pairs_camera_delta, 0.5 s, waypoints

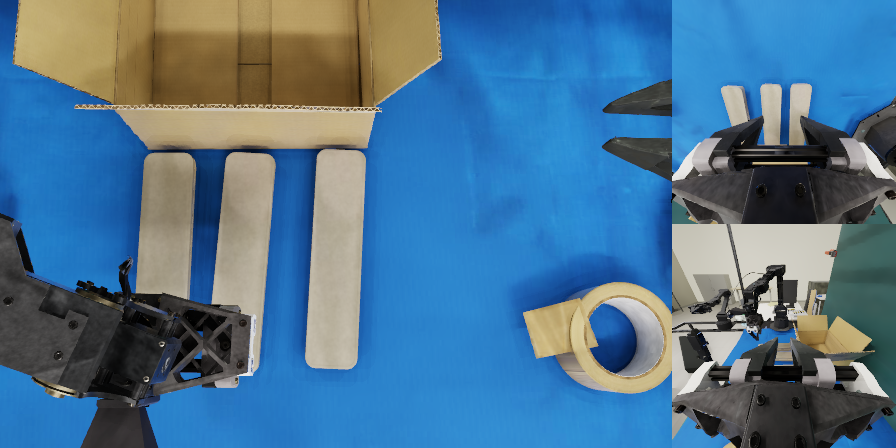R 182 -61 385, -100 -5 -1, 5 -98 21, 16. L -135 103 529, -1 21 98, -100 -2 0, 60. Camera 681, 2 -21 -98

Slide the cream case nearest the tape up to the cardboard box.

R: position x=+0 y=+0 z=+0 rotation rx=+0.0 ry=+0.0 rz=+0.0 grip=+1 | L: position x=-8 y=+7 z=-2 rotation rx=+0.1 ry=-0.6 rz=+0.4 grip=+1
